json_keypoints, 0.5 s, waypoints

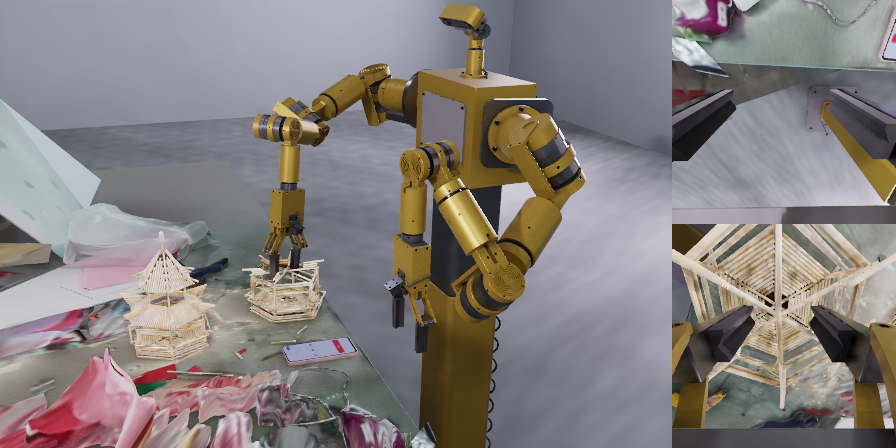R 467 -9 93, 10 9 -99, 88 46 13, 59. L 344 480 129, -2 -2 -100, 1 -100 2, 91. Camera 937 1679 869, -32 -88 -34, -94 34 0
{"right": {"points": [455.1, -19.7, 212.3, 432.5, -26.7, 88.3, 501.8, 9.1, 98.5]}, "left": {"points": [345.4, 482.3, 249.4, 344.1, 424.4, 130.5, 342.9, 535.4, 128.3]}}

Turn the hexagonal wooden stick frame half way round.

{"right": {"points": [461.7, -31.7, 210.2, 433.3, -16.4, 87.9, 512.6, -25.0, 94.6]}, "left": {"points": [345.4, 482.3, 249.4, 344.0, 424.3, 130.6, 342.9, 535.3, 128.3]}}
